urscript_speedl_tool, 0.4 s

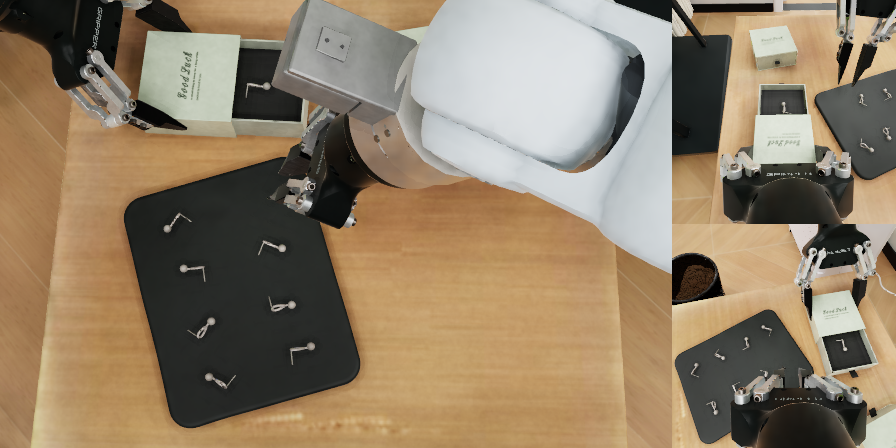R -65 636 218, -46 88 12, 26 0 97, 18. L -152 669 320, 57 82 -4, -7 0 -100, 78. Camera 1160, -4 96 28, 100 4 0

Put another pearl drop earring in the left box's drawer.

speedl(in_tool([-0.032, -0.052, 0.002, -0.03, -0.07, 0.03]), a=5) # right
rq_move(208) # right
speedl(in_tool([0.000, 0.000, 0.000, 0.00, 0.00, 0.00]), a=5) # left
rq_move(76) # left
